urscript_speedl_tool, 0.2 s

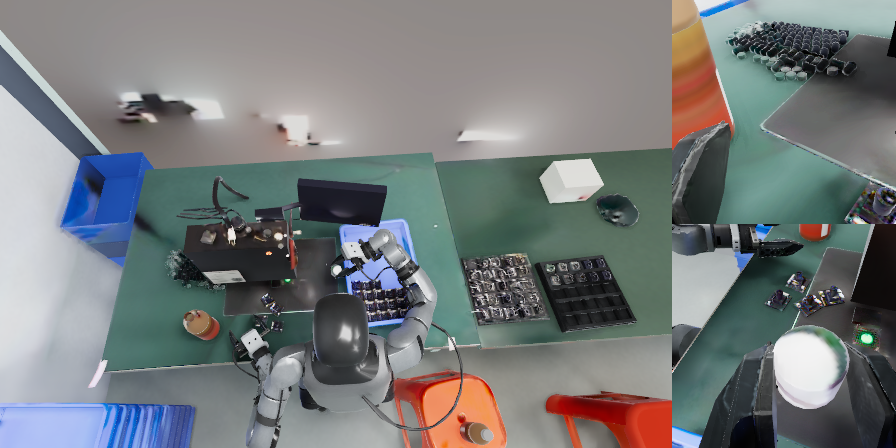R -11 995 369, -82 43 -38, -40 3 91, 31. L -303 1121 234, -60 17 78, 80 7 60, 79. Camera 1204, -1 88 47, 100 1 0

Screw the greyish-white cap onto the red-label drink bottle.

speedl(in_tool([0.001, -0.005, -0.003, 0.01, 0.01, 0.01]), a=5) # right
rq_move(255) # right
speedl(in_tool([-0.026, -0.247, 0.072, 0.11, 0.12, -0.19]), a=5) # left
rq_move(0) # left
